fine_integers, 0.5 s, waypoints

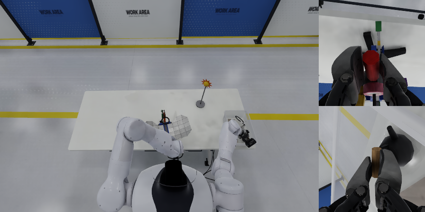R 456 -605 67, 2 -75 -66, -34 62 -71, 12. L 320 -14 145, 26 3 -97, -16 99 -1, 20. Camera -94 26 1335, 55 3 -84, 2 -100 -3
45572,-60496,6711,4864,-27133,12274,1208,31953,-1357,14503,-2399,28665,158,2006

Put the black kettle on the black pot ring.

45528,-60424,6938,4870,-27142,12278,0,31772,487,14472,-1109,28734,0,0
